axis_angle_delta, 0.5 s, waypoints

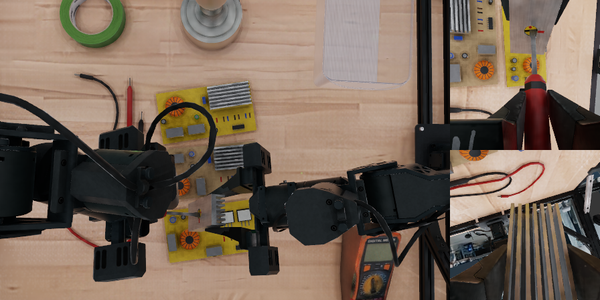R -83 -13 168, -17 88 -44, -95 -3 31, 44. L -75 75 207, -32 -34 -89, -93 -7 36, 17. Camera -4 -11 704, 3 -4 -100, 1 -100 4

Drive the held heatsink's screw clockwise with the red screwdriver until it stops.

right position: -0.3 -0.1 0.0; rotation: -0.20 -0.02 0.98 0.4; gripper: 0.0
left position: -0.2 -0.1 0.0; rotation: -0.11 -0.89 -0.45 22.8; gripper: 0.0
